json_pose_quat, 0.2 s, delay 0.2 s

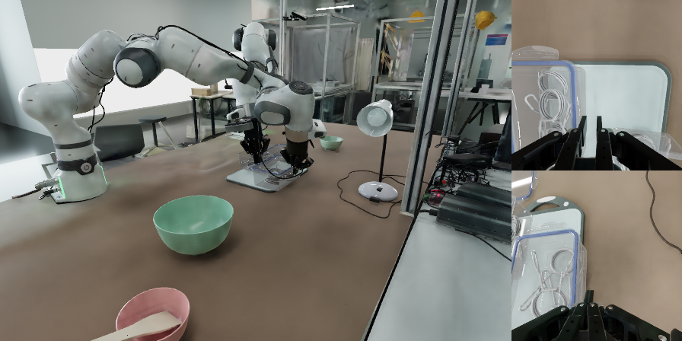R 599 -42 73, -22 40 -89, 97 3 -22, 0. L 431 -45 82, 21 1 -98, -98 -2 -21, 17. Camera 1078 -961 465, -55 76 -36, 81 58 -1
{"right": {"position": [0.599, -0.042, 0.073], "rotation": [0.223, -0.693, -0.683, -0.064], "gripper": 0.000}, "left": {"position": [0.431, -0.045, 0.082], "rotation": [0.075, -0.712, 0.694, -0.073], "gripper": 0.017}}

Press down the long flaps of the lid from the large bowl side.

{"right": {"position": [0.602, -0.043, 0.073], "rotation": [0.219, -0.693, -0.683, -0.069]}, "left": {"position": [0.430, -0.044, 0.079], "rotation": [0.075, -0.712, 0.695, -0.072], "gripper": 0.015}}
